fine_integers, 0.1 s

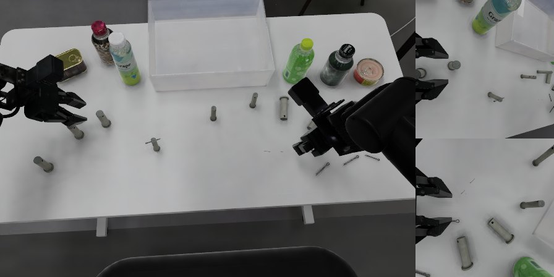R 451 -232 57, 19 16 -97, 62 -78 0, 36. L 512 327 106, 11 -55 -83, -98 -19 0, 37. Camera 143 11 846, 38 0 -93, 1 -100 0
45088,-23204,5693,-28672,-9948,-3617,3550,51169,32726,10565,20803,-17113,6343,3652

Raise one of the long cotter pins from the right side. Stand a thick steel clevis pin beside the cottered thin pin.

45886,-26266,5609,-29005,-10052,-2586,4022,51975,33477,10842,20759,-17390,6163,3794
